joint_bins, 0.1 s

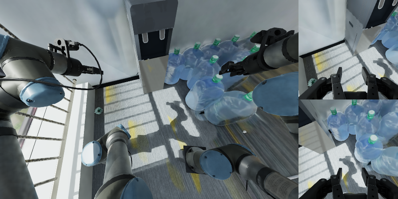R joints -74 -59 -110 -73 85 21, 412 -371 724, 49 2 -87, -10 -99 -8, 53. L joints -47 -52 -117 -79 60 43, 405 328 717, 60 -16 -78, -14 -99 10, 54. Camera 53 -8 1061, 48 7 -87, 7 -100 -4

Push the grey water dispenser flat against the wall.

129 132 126 123 125 125 255 128 127 133 125 140 125 254
